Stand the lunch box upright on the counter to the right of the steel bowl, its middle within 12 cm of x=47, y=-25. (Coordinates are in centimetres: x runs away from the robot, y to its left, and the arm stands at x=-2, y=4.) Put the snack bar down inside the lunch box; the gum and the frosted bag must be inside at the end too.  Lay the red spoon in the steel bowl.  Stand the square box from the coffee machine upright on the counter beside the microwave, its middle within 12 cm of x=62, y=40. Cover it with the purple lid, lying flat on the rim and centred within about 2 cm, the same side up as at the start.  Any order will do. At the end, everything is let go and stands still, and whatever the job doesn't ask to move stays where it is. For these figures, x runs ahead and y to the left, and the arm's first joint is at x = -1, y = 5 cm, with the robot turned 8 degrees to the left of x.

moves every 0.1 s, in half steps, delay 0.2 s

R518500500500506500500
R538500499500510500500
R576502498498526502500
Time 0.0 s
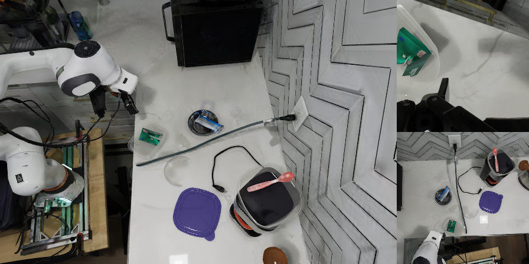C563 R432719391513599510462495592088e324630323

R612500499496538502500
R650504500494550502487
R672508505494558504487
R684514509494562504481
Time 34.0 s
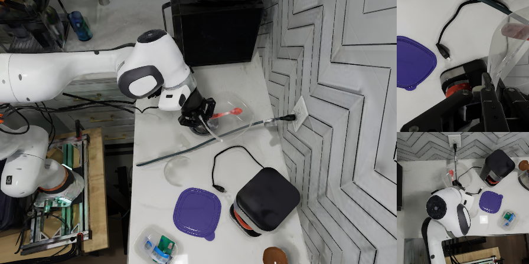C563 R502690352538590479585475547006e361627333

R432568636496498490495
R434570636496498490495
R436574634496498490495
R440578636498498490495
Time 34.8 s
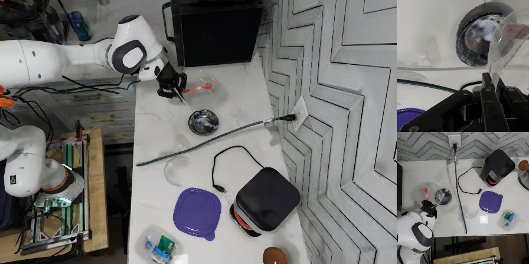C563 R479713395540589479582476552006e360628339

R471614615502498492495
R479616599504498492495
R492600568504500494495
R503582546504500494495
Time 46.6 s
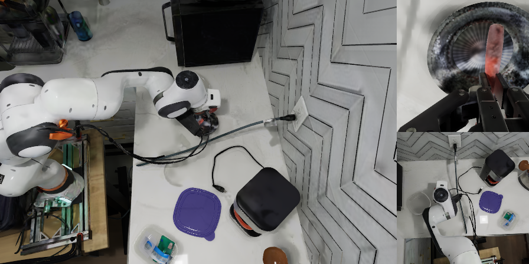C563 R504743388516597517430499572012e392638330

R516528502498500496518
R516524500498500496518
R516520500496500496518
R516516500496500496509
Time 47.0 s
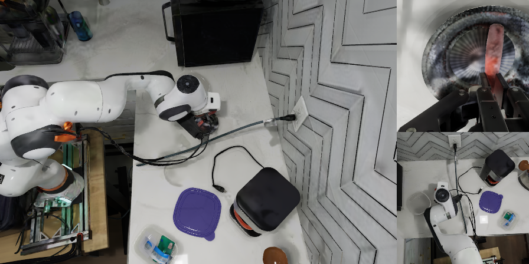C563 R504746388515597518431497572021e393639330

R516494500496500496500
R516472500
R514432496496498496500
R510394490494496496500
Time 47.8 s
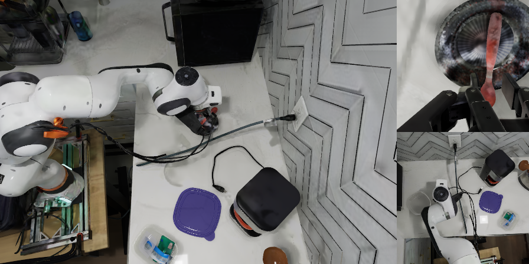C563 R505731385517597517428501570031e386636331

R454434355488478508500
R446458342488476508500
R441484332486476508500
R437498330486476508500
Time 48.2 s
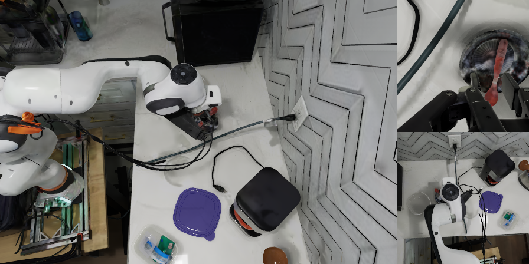C563 R500718366513598513421502561031e376631331

R435510332488476508500
R433518334488476508500
R435526336490476508500
R434532340490476508500
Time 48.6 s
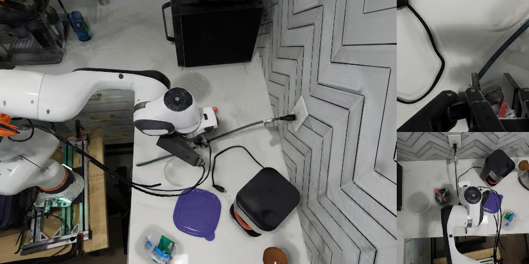C563 R492720339508599508414503550031e369629331

R436542344490476508500
R438550346490476508500
R446556360490478506500
R455560373490480506500
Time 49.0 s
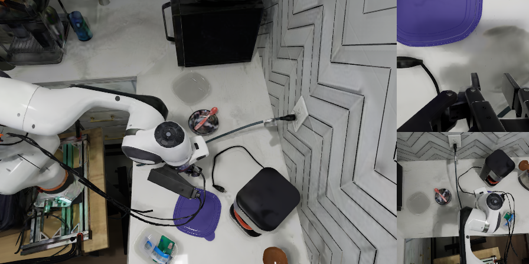C563 R482726315503600505408501539031e366628329

R473558407490484502500
R488554436490488502500
R503538464492492500500
R511524480492494500500
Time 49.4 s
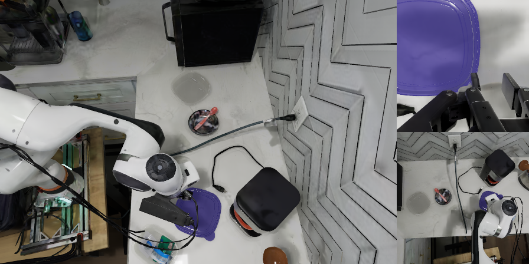C563 R475734300500600503405499532031e366628327

R514512484494496498500
R514506484494496498500
R514506486494498498500
R514506486494498498500
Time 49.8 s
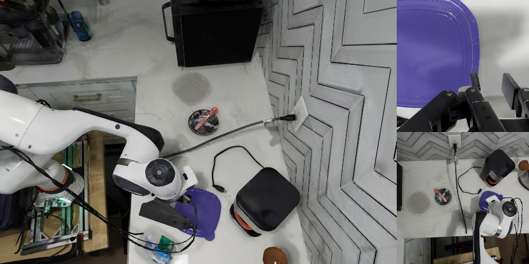C563 R474737299499600503405499531031e366628326

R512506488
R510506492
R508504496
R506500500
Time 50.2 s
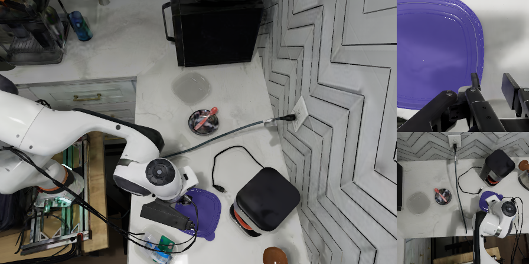C563 R475737297500600500404500529031e367628326

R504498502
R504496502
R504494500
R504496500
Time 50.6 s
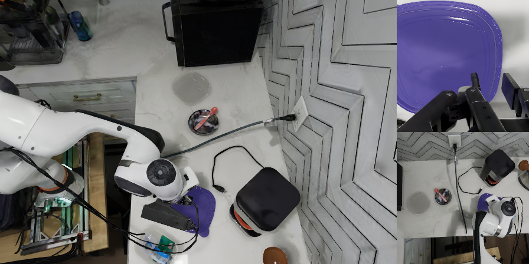C563 R476738297500600500404500529031e367628326

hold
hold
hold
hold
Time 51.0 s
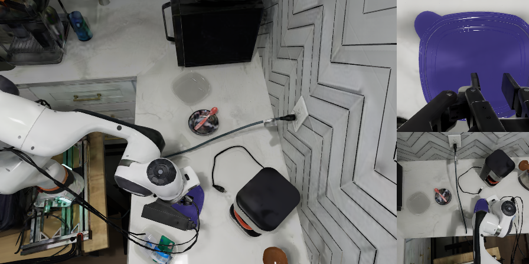C563 R476737297501600500405501530031e368628326

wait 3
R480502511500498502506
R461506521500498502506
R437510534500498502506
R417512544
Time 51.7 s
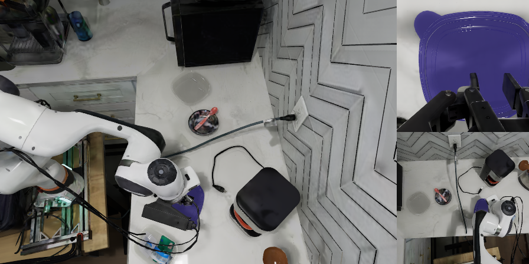C563 R476738298500600500404500530037e367628326

R405512547
R403512549500498496500
R423528538500500494500
R443546526500500492500
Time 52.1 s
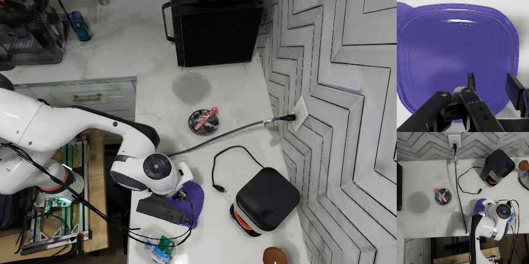C563 R467741304497600500404497528038e363627329

R464556515500500492500
R476560507502500494500
R486548506502500494500
R492540506502500494500
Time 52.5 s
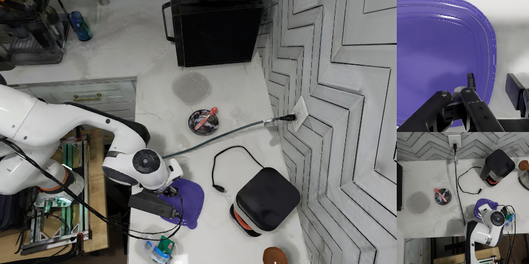C563 R461747306497600499404498528038e359627331

R496530506502500494500
R496524504
R496518504502500494462
R496514504502500496462
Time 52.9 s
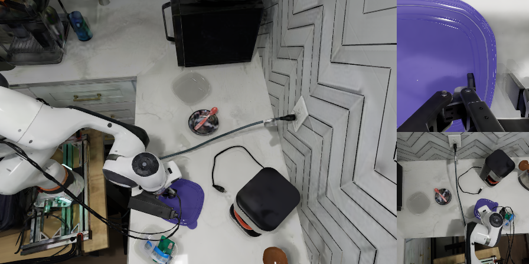C563 R460752306498600499404498528038e361627330

R496510504502500496466
R494510504502500496475
R494510504502500496484
R494510504502500496488
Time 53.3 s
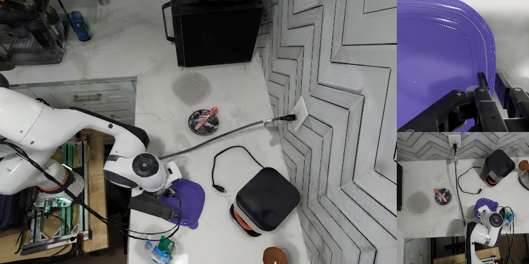C563 R461752306498600499404499528013e361627330

R492488504502500496488
R490466506502500498488
R489434522502494498490
R491404538500490498490
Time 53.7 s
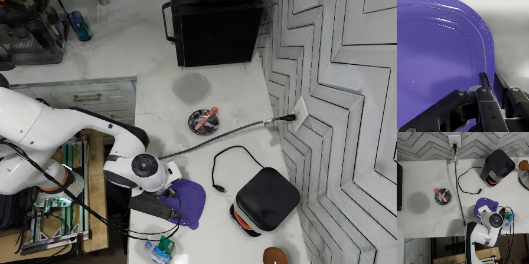C563 R461752307499600500404500529013e360627331

R492384584500480500490
R497376622500470500490
R502388654500460500490
R505404668500454502490
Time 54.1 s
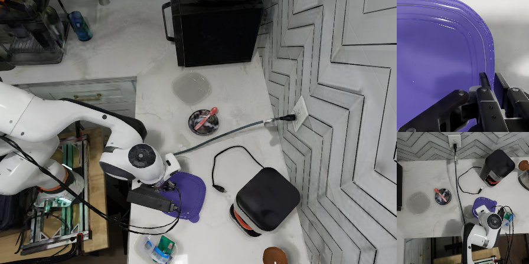C563 R461741315501600500403501522013e354626334

R507424672502452502490
R511436670502452504490
R515446670502450504490
R521452673502450506490
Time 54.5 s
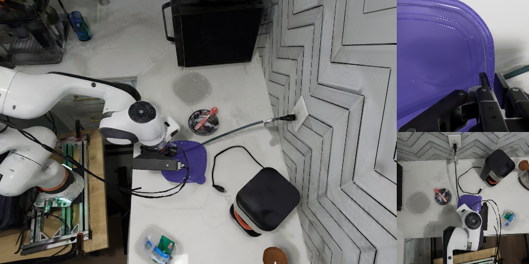C563 R463730342502600499400502500013e348626338

R525462675502450506490
R531470675502448506490
R533478673500448508490
R537484669498448508490
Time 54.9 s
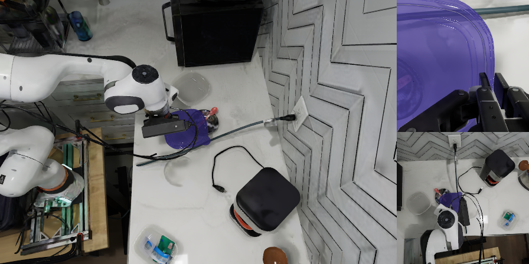C563 R465725370503600501403503476013e352627339

R539494671498448506490
R541502671498450506490
R538518657496456506490
R534530641496462506490
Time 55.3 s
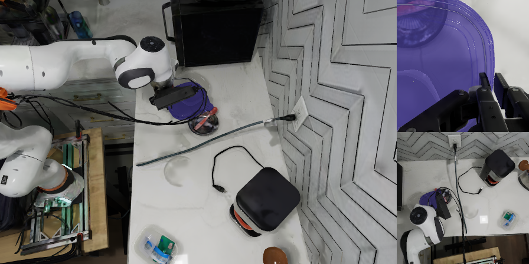C563 R468724397503600501413503451013e364629340

R531538599496474506490
R526542563498482506490
R525524529498492504490
R524506511
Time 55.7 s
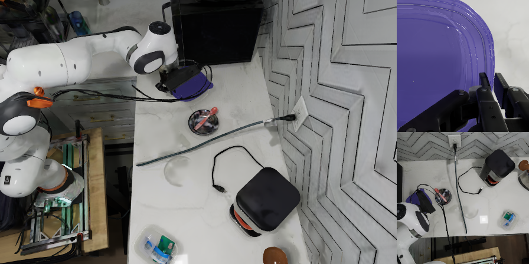C563 R470732415501600501423501436013e378633341

R522488503
R518482500
R514480500
R508486498
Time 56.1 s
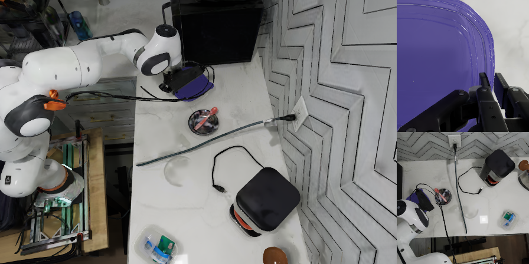C563 R471734417499600502424501436013e383635342

R502492498
R498498496
hold
hold
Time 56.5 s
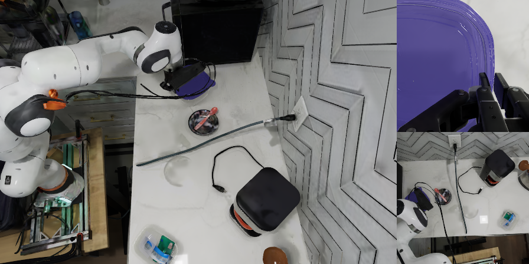C563 R473732417501600501424501435013e383635342

hold
hold
hold
hold
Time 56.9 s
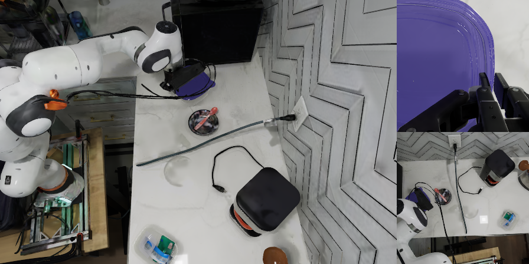C563 R472732417500600500424500436013e384635342

hold
R500512498
R500528498
R500532498
R500534500
R500530502
R502524502
R502518504502500496517
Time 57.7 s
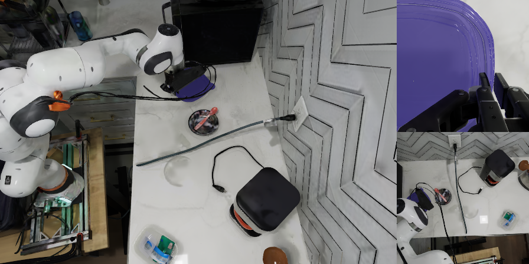C563 R472736416498600499424498436013e385636342

R502516504502500496517
R502512504502500494517
R502510506502498494508
R502490506502498494500
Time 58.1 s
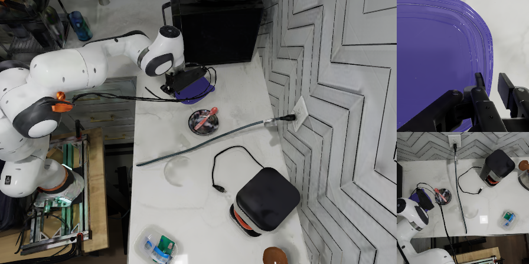C563 R472737416498600499423497436030e386637342

R500472506
R496436498
R492400492
R463374473500500498524
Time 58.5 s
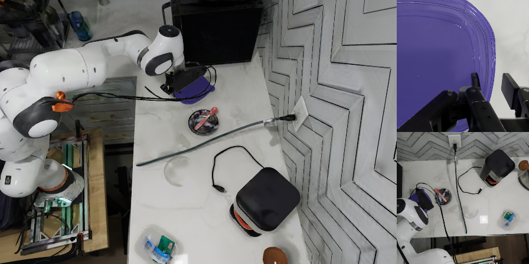C563 R473736417499600500424499435030e385636342

R433362458502500502524
R415374446502498502540
R410388437502496500534
R422420442500496500538
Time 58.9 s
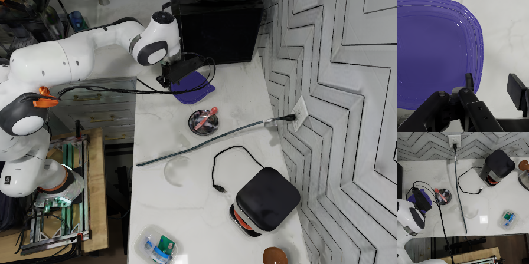C563 R469718415500600500422500437051e376632341

R435444448500496500529
R455470461502496502520
R471488471502496502512
R481498477504496504500
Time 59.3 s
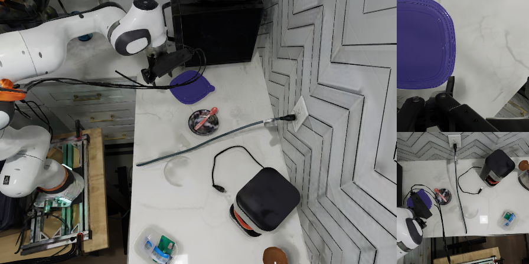C563 R460706409501600498422500437085e363628341

R484502484504496504500
R486500486504496504500
R486498488506494502500
R488496490504496502500
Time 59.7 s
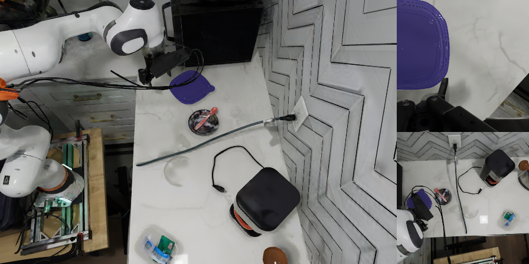C563 R460706408501600498423499437088e360628341

R490496492
R494496496
R496500500
hold
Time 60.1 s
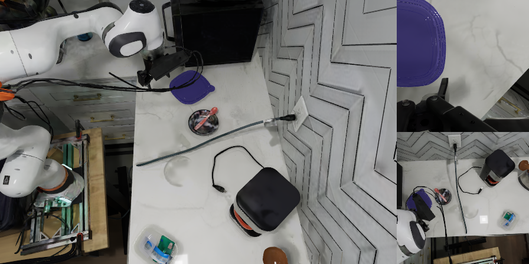C563 R458706407500600500424500435088e359627341

hold
R504502502
R504500502
R504500502
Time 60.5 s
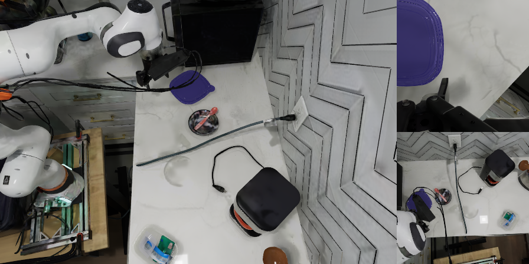C563 R458706406500600500424500435088e358627341

R504500502
R504500502
R504500504
R504500504
R504500504
R504500504
R504500504
R504500504
R504500504
R504500504
R502498504
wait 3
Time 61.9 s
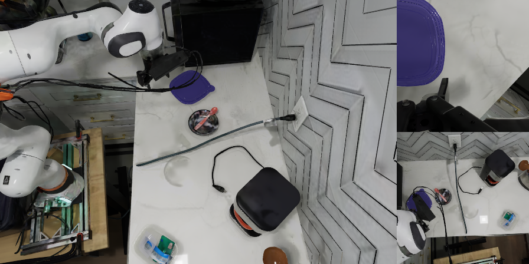C563 R458706407500600500424500435088e358627341

done
